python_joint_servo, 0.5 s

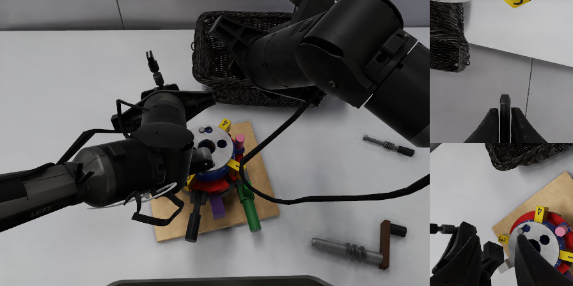R joints 50 92 -93 -16 61 80, 323 -37 303, 55 28 -79, -30 -81 -50, 24. L joints -52 97 -64 71 52 69, 366 79 189, 80 10 -59, -23 96 -15, 6. Camera -9 9 698, 50 -1 -87, -1 -100 1
right.servo_j([0.865, 1.599, -1.624, -0.285, 1.073, 1.393])
right.gripper.move(0.024)
left.servo_j([-0.911, 1.701, -1.113, 1.244, 0.912, 1.208])
left.gripper.move(0.006)

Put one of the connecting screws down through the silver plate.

right.servo_j([0.865, 1.598, -1.622, -0.293, 1.065, 1.350])
left.servo_j([-0.938, 1.713, -1.139, 1.261, 0.939, 1.308])
left.gripper.move(0.000)
